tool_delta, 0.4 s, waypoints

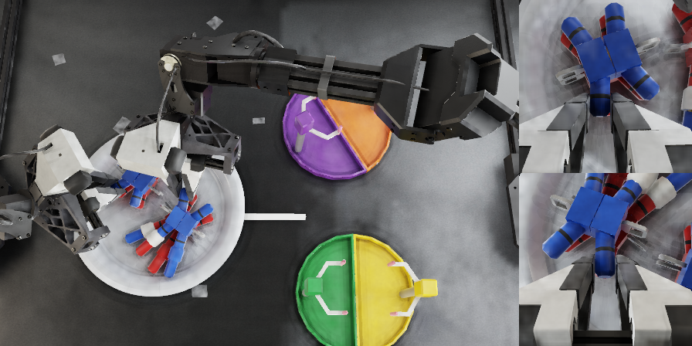R -105 753 191, -6 82 -57, -96 11 26, 14. L -209 765 202, 54 76 36, 55 0 -83, 14. Camera 802, 0 96 28, 100 0 0

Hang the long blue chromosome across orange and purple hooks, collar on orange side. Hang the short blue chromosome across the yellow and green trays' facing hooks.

R540445413506498553486 L533499459497490493486
